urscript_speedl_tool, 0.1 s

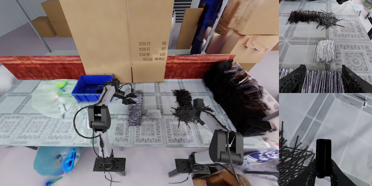R 467 783 395, 57 80 20, 40 -5 -92, 22. L -46 676 509, 87 50 -2, -2 -1 -100, 55. Camera 877, -1 76 65, 100 2 0

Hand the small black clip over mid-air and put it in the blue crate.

speedl(in_tool([-0.051, -0.094, -0.064, 0.48, 0.12, -0.52]), a=5) # right
rq_move(255) # right
speedl(in_tool([0.000, 0.000, 0.000, 0.00, 0.00, 0.00]), a=5) # left
rq_move(102) # left
